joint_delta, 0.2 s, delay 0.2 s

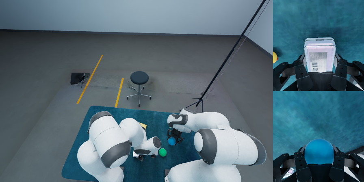R joints 14 -6 -19 -162 12 130 -22, 256 -233 93, -40 22 -89, -59 -81 6, 50. L joints -28 3 -28 -166 26 149 -31, 161 46 37, 1 34 -94, -100 7 2, 54. Camera -103 57 1121, 67 3 -74, 6 -100 0

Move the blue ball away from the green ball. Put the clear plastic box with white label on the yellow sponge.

R494487500496486488513460 L500472487487481488514460
